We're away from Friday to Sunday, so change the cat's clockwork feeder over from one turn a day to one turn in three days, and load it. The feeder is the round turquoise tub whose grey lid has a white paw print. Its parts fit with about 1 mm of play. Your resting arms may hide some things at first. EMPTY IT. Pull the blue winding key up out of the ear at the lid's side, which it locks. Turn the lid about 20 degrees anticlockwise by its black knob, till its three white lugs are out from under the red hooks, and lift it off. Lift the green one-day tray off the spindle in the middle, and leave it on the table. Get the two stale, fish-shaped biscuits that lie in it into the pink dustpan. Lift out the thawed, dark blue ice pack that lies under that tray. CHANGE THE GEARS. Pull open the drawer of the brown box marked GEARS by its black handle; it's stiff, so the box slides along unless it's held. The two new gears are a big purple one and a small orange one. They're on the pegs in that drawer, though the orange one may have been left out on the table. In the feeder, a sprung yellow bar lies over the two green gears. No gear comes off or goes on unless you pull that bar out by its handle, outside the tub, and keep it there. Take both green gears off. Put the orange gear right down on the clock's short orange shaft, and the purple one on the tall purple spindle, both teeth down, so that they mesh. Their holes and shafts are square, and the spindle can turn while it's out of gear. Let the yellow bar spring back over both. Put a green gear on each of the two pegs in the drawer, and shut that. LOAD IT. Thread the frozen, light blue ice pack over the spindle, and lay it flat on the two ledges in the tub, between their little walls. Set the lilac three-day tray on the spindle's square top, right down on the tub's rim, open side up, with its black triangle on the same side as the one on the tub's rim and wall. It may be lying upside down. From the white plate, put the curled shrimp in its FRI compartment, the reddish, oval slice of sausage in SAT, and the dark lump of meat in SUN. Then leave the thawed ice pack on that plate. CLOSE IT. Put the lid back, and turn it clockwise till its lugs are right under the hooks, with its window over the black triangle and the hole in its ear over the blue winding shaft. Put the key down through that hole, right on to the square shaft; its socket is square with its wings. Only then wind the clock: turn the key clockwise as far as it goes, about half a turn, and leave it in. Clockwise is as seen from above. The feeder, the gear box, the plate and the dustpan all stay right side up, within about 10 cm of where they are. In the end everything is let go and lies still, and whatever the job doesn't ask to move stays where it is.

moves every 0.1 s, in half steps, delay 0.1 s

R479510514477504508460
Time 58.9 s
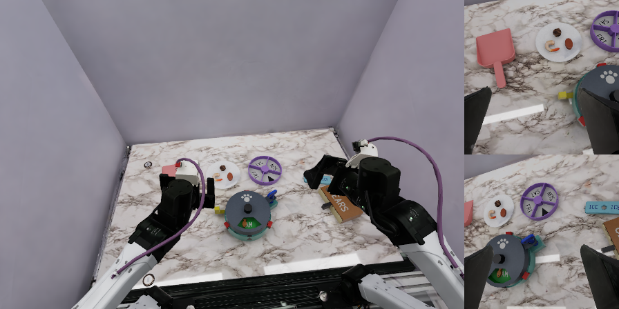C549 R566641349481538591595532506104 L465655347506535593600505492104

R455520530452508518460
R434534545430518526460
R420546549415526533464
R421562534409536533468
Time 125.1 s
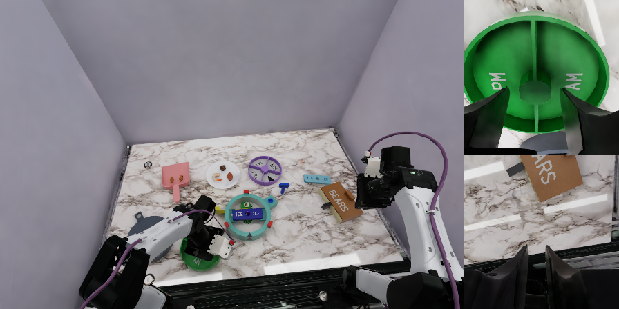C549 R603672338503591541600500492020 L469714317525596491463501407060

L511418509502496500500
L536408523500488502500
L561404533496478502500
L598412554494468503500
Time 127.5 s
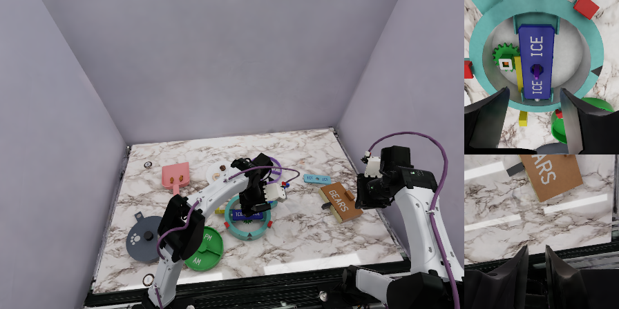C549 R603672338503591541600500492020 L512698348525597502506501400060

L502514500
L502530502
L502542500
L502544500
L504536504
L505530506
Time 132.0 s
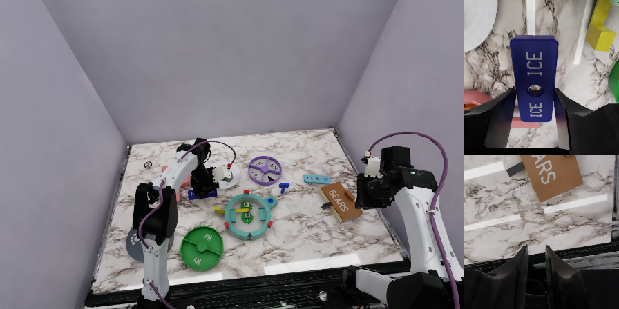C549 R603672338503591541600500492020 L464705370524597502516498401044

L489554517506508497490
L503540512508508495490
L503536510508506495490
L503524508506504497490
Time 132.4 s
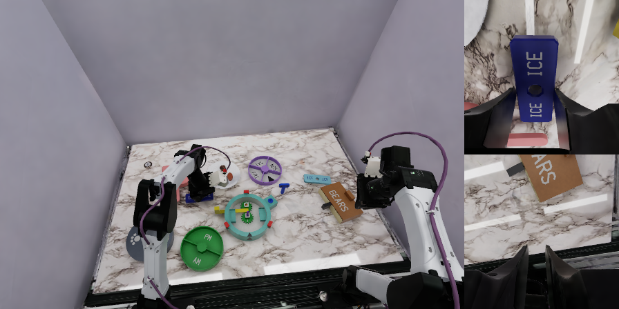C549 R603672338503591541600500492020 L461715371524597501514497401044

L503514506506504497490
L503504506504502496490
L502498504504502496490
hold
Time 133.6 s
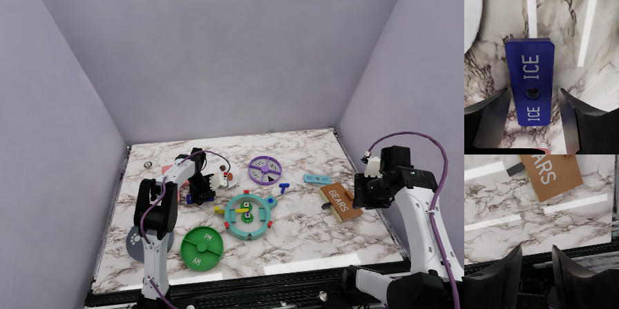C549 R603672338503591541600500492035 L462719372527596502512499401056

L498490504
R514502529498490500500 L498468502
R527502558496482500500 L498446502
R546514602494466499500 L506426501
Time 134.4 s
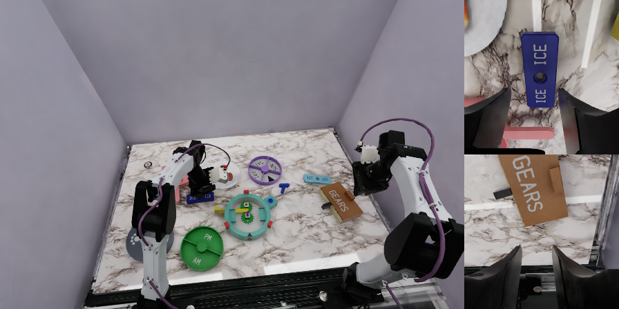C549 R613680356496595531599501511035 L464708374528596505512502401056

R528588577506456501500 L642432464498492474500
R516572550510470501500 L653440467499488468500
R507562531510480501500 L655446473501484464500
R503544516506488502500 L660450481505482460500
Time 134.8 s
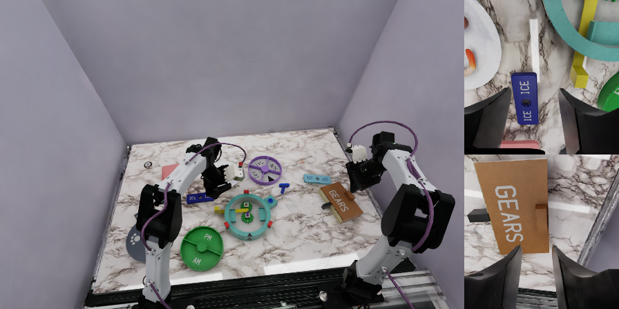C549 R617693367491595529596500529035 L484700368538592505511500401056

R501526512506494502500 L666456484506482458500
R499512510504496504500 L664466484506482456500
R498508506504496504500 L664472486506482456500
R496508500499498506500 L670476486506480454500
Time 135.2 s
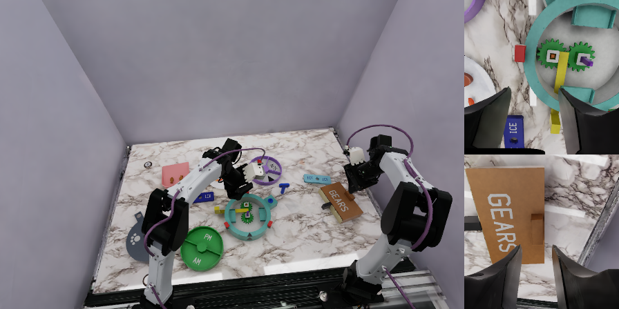C549 R618696369491595531595498532035 L507696364553585509515501401056

R496508498499498506500 L679472491508480451500
R496508496 L689470494512480449500
R496508496 L693472494512482447500
R496506498 L693482498512482447500
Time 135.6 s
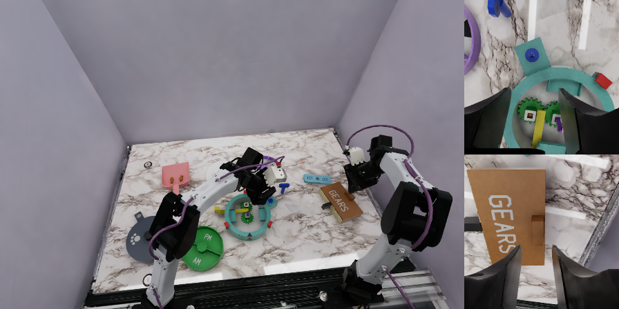C549 R617697369489594532594500533035 L531695359567573514520500402056

L692498502512480449500
L694524506510478453500
L696538506510476457500
L688536514509476459500
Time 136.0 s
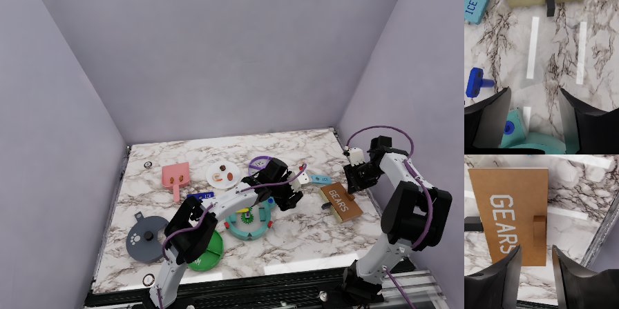C549 R617698368488594531594501533035 L558696355580557518522500403056

L681518521514476457500
L642508532513478463500
L605508539511480469500
L561500537508482479500
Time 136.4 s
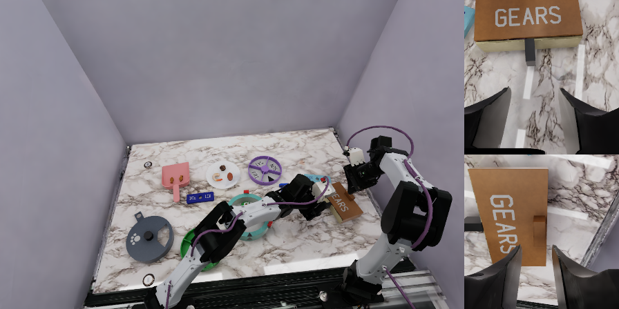C549 R617698368488594531594501533035 L582705353586546523526500403056

L535494533505484484500
L522488524505486488500
L520482522505488488500
L518486520505490488500
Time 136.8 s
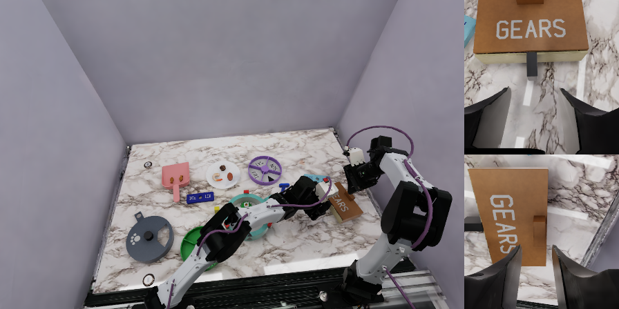C549 R617698368488594531594501533035 L586706355587543526528500404056

L519490518505490488500
L517492513503492490500
L511498507502494494500
L506502501
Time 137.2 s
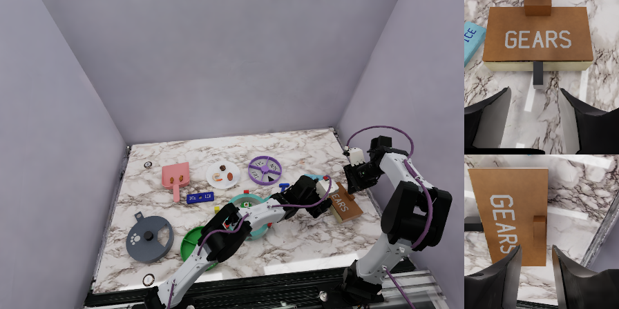C549 R617698368488594531594501533035 L588704357587538530532500405056

L502500496
L500500496
hold
L496504500
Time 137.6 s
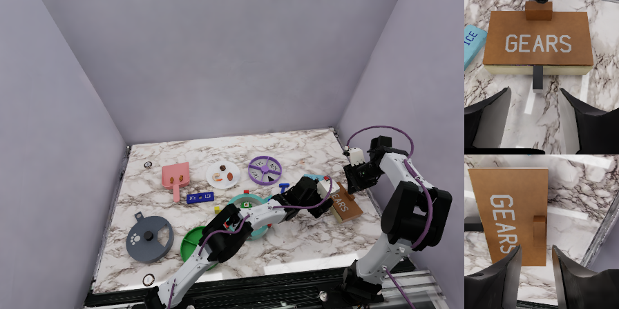C549 R617698368488594531594501533035 L589704357588537531533500406056

L496504500
L496504500
L496504500
L496504500
L496504500
R502514500 L506518501498502502476
R504528500502500498500 L514532501498502502476
R504536498 L520540504498502502482
R504538500 L522544504
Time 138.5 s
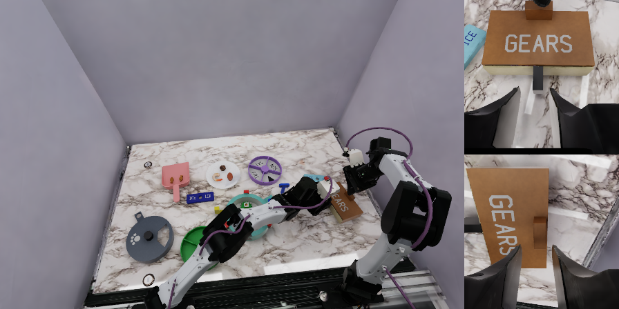C549 R617700368488594531594501533035 L589706358588537531533500406033

R505530506 L522536502
R507526509 L524524502
R507528507 L520508500
R506530502500500498500 L514502497
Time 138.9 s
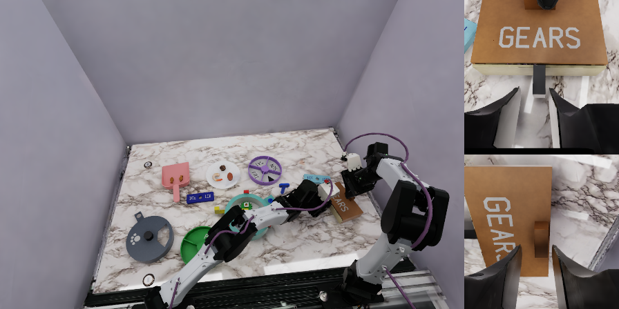C549 R617705367488594531594501533035 L592712359587538531533500406032

R506522502 L506500495
R506514502 L504500494
R506504504 L504500494
R506502502 L504500494
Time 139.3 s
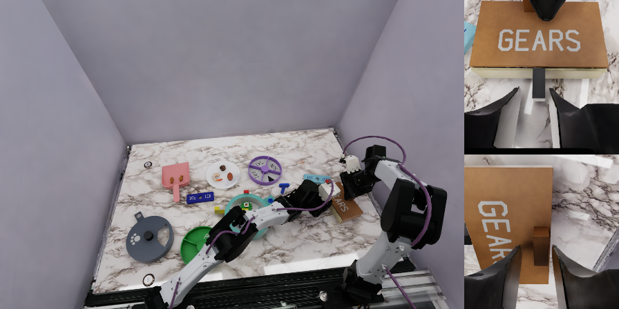C549 R617708368488594531594501533035 L592712359587538530533500406032

R504502500 L504502494
R504502500 L502504496
R504502500 L500506498
R504502500 L498506500
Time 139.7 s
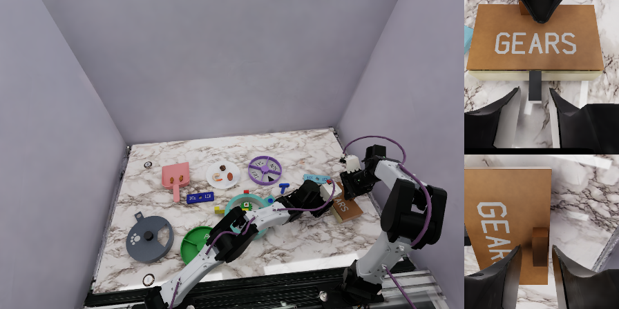C549 R617708368489594532594500533035 L593712358588538530532500405032

hold
hold
hold
hold
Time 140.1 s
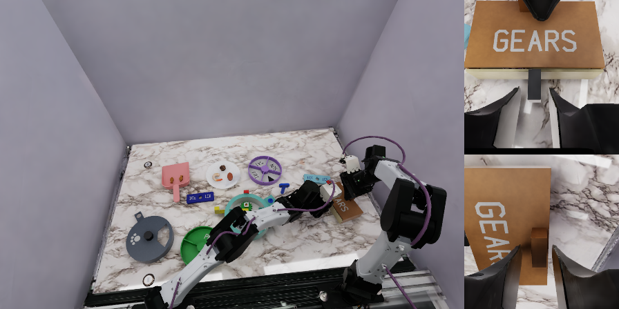C549 R617708368489594531594500533035 L593713358587538530532500405032

R500498500500500500471 L500498502500500500473
R500498500500500500471 L500498502500500500473
R500498500500500500479 L500498502500500500481
R500498500500500500492 L500498502500500500492
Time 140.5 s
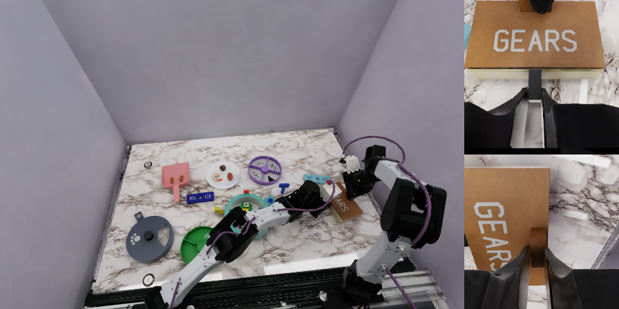C549 R617708368489594531594500533016 L593713358587538530532500405014

R500498500500500500491 L500498502500500500492
R500498500500500500491 L500498502500500500492
hold
hold
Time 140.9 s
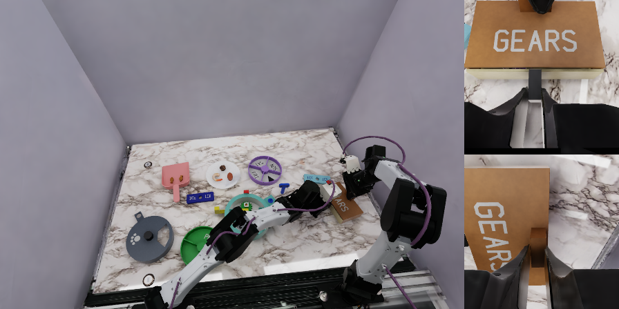C549 R617708368489594531594500533016 L593713358587538530532500405014

hold
hold
L482498495
L465500489
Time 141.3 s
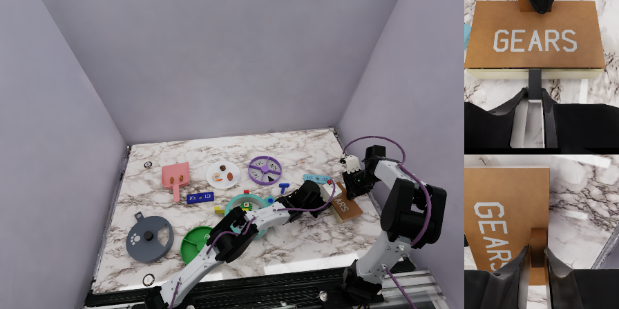C549 R617708368489594531594500533016 L593713358587539530532500405014

L447500484
L434500476
L432500472
L430500474
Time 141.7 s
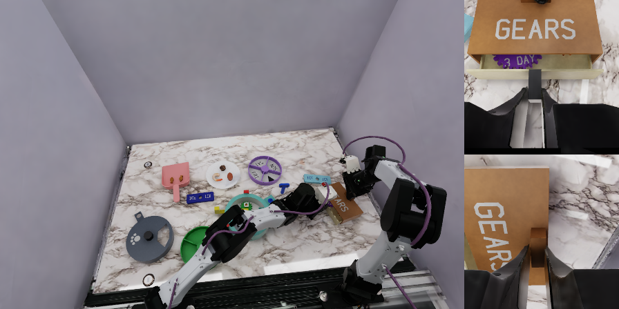C549 R617708368489594531594500533016 L588713356588537531533500406014

L430500474
L430500474
L438500479
L445500481
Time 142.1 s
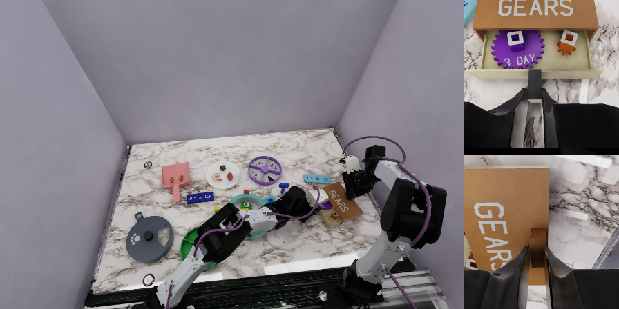C549 R617708368489594531594500534016 L580713353588537531533500406014

L449500482
L451498482
L459498487
L469498489
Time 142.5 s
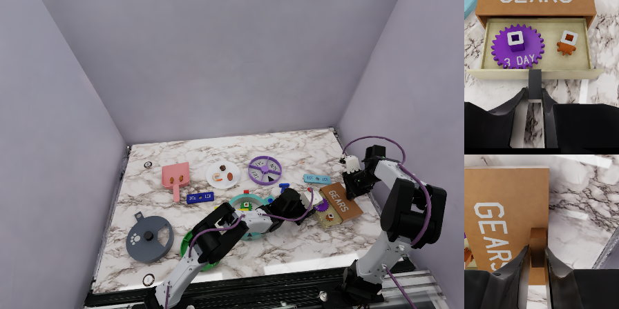C549 R617708368489594531594500534016 L575713351588537531533500406014

L475498492
L477498492
L477498492
L477498492
L479498492
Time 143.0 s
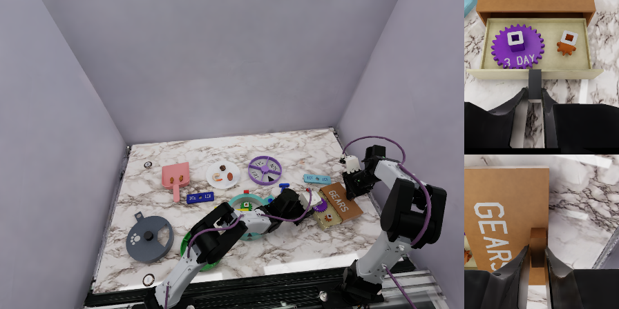C549 R617708367489594531594500534016 L574712351588537531533500406014

L486498495
L494500496
hold
hold
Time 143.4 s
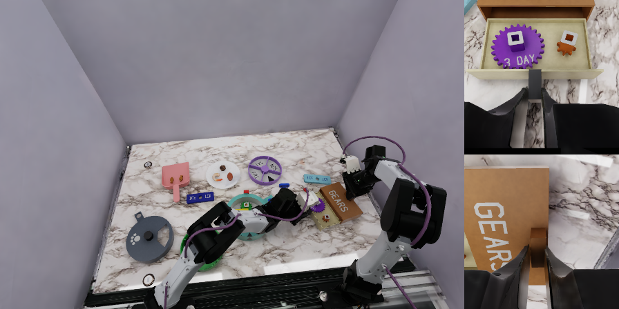C549 R617708367488594531595501533016 L572712351588537530532500405014

hold
hold
L500502496
hold
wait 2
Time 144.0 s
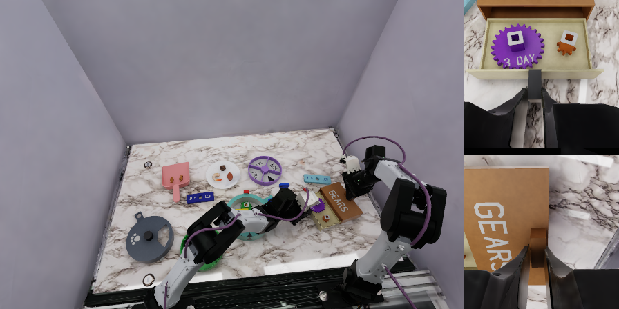C549 R617708367488595531595501533016 L571712351588538530532500405014

R502500502502500498519 L500502498500500500520
R502500502502500498519 L500502498500500500520
R502500502502500500517 L502500500500500500518
R494500499 L507486509506498495500
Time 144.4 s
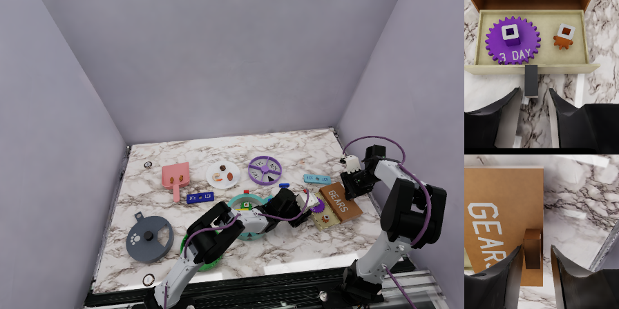C549 R618708368490595531594498534033 L570715349587542527531498405032

R492500497 L511478513509496493500
R492500497 L511476513509496491500
R492500497 L511478513509496493500
R492500497 L509460513509496493500
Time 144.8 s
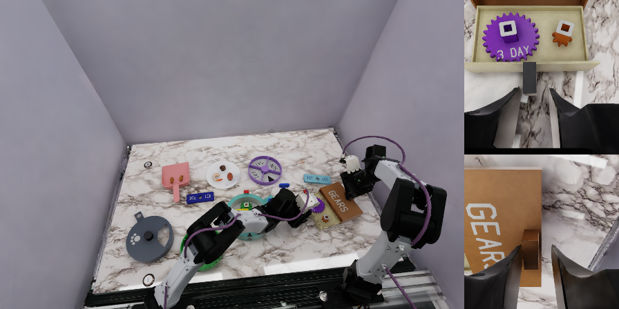C549 R618708368491594531594498534034 L570715349587541527530498405033

R492500497 L505446510506496495500
R492500497 L503430508504498496500
R494500498 L501418508
R496480496 L471418506500500502500
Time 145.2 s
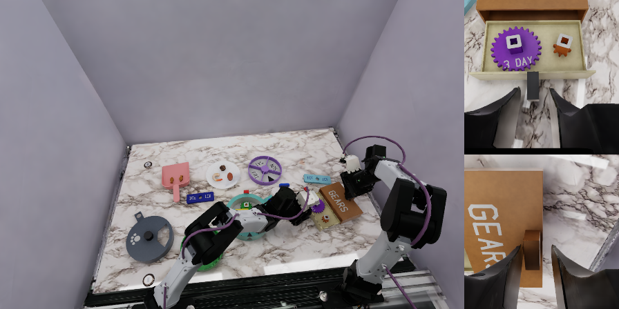C549 R618708368490594532594499533034 L571708350588538528531500405033

R496460496 L441426505497502508500
R494442496 L385440506495508516500
R490426499 L339460507492512521500
R450422494500502498500 L309486502492518527500
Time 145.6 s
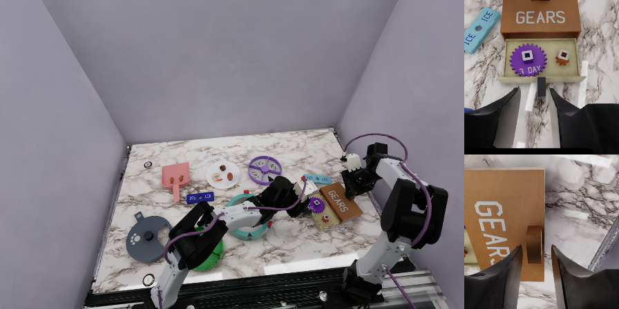C549 R617704368489594531595500533034 L563693351588536530531501405033

R411424488498504500500 L302504493489524531500
R361436482496508500500 L309520480489530533500
R331444480496512498500 L316532471487534535500
R325456477496520498500 L320542463485534533500
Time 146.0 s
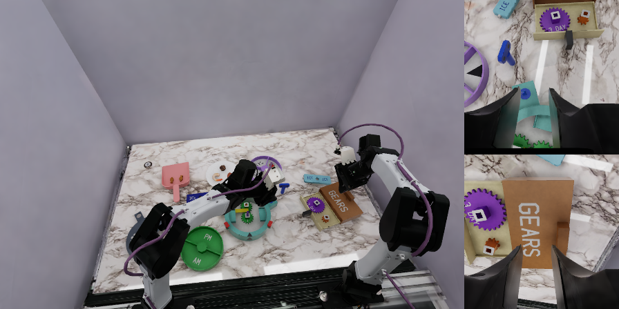C549 R603694368487594533594501533034 L533685357585544527528504404033

R325468475496528496500 L325550459483534533500
R331480478494534496500 L323558457481534531500
R333486482497536494500 L319560455480534528500
R332488490501538494500 L335562454480534522500
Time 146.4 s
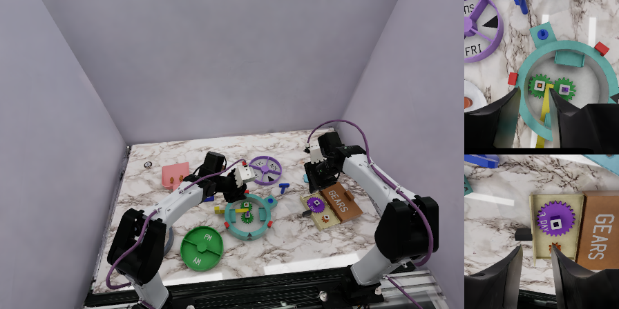C549 R572688364486594532595504530034 L505687359580556521521507402033

R334502494499538492500 L355558456485532517500
R334518494497538492500 L409562456485530509500
R336526496497538490500 L454576454484526505500
R350534497501534490500 L489566459482522500500
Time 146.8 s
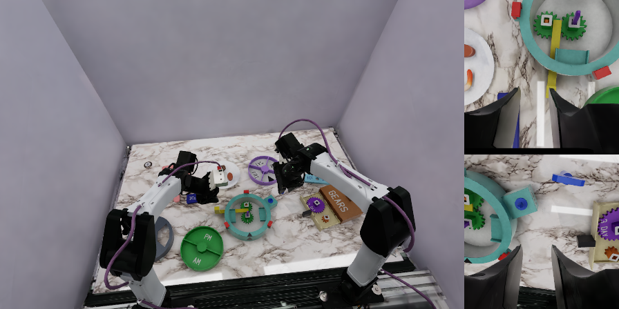C549 R542687362488594532598505521034 L482693358574565515513508401033

R362538496503532488500 L505552460480516496500
R412550499503526488500 L507538462480512494500
R450558504503522488500 L509534463478510494500
R491546507505516488500 L509534461478508494500
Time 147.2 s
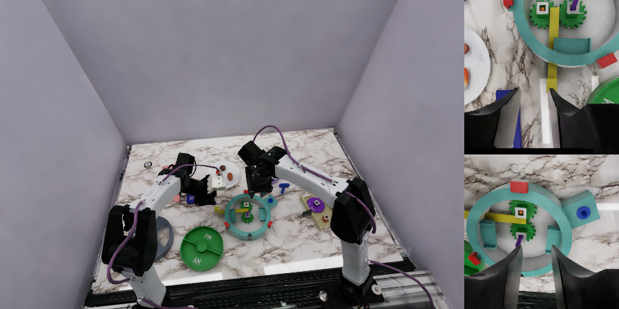C549 R518692360491595530599505513034 L481696358574566513508510401033

R507530517507512489500 L509534461476508494500
R509520515509508489500 L507532464478506496500
R509520513507504489500 L504520472484504497500
R509520511507504489500 L501508484490502499500
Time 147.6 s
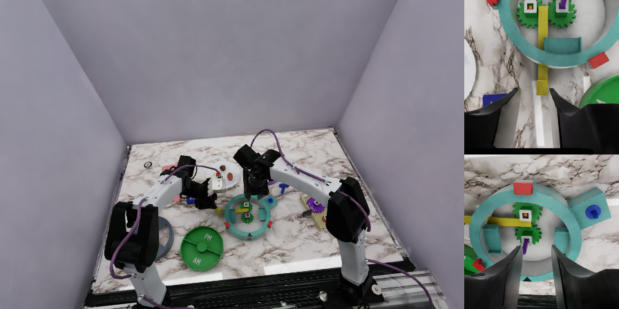C549 R517694360493595531600505508034 L481700355575565506505503400033

R509520511505502488500 L501498492
R509518509505502490500
R510516505503502492500 L500496504
R506508502 L499496508
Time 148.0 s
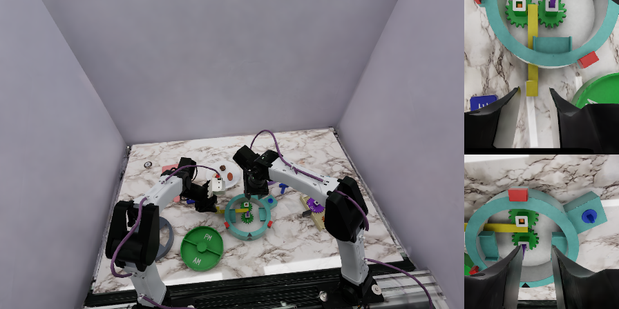C549 R518696361496594533600502506034 L482701352576565502504498400033

R504502500 L499496508
L499496508
L501496508
R500502496 L499496508
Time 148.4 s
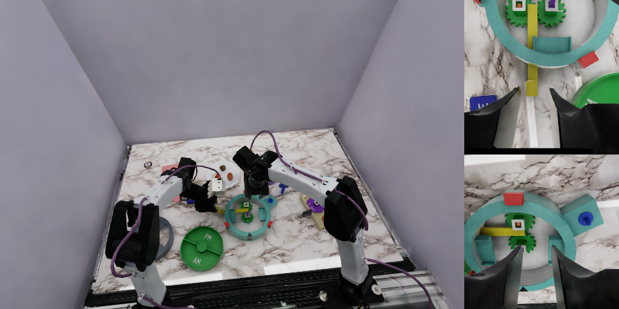C549 R518696362498594534600500505034 L482700352576565502504498400033

R500502496 L499496506
L499498506
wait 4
L499514506504498500500
L497528508
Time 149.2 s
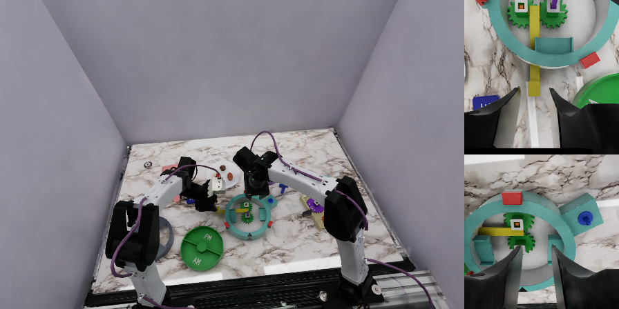C549 R519697362498594533600500505034 L482700353576565503504499400033

L497538508
L496548498498500500500
L497548492
L497544492
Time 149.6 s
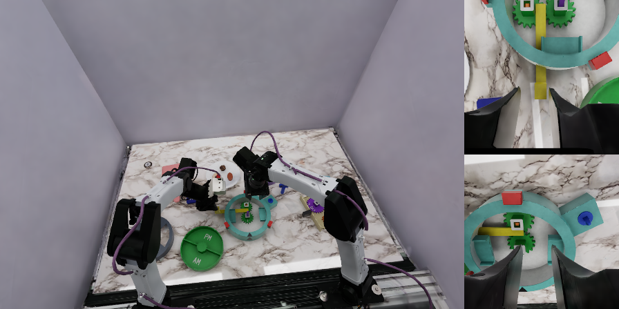C549 R519697362498594533600500505034 L482703355576565505504502400033

L497540490
L497538490
L497532488
L497524490
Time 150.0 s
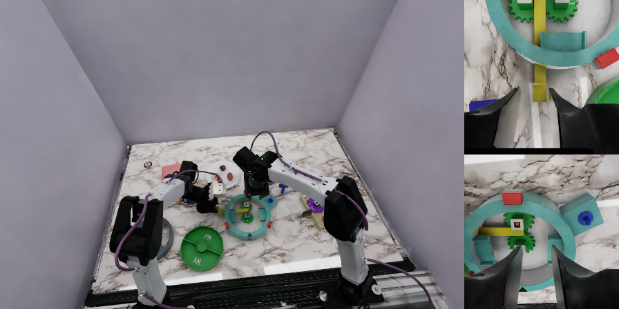C549 R519697362498594533600500505034 L482708355576565504504501400033

L499516490
L499514490
L497514488
L497514486
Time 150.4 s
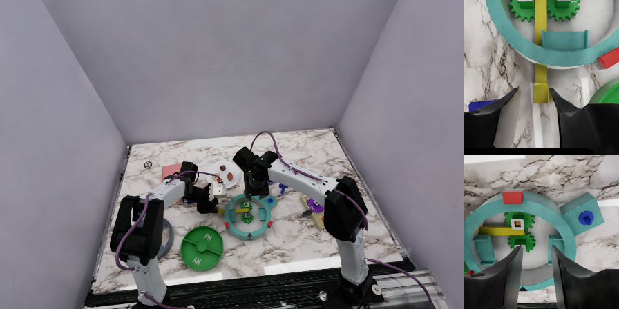C549 R518697362498594533600500506034 L482708355576564505504502400033

L497512486
L499508492
hold
hold
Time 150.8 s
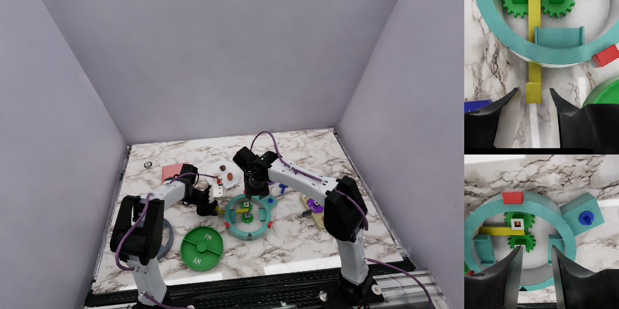C549 R518697362498594533600500506034 L482710353576565503504500400033

L500500502500500500473
L500500500500500500473
L500500500500500500480
L500500500498500500491
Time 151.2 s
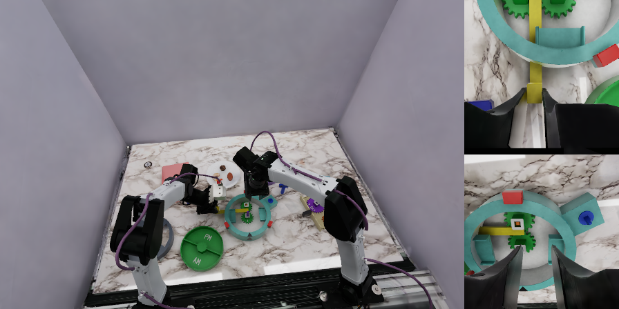C549 R518697362498594533600500506034 L482710353576565504504501400015

L500498500500500500491
L500500500498500500491
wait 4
L484500499
L466500497
L450502496
L442504495
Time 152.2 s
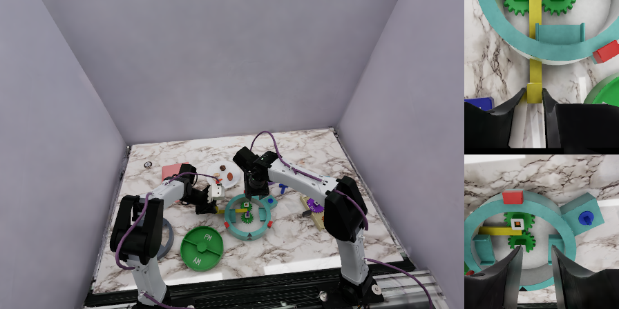C549 R518697362498594533600500506034 L480710353576564503504500400015

L442504495
L442504495
L458504496
L474504498
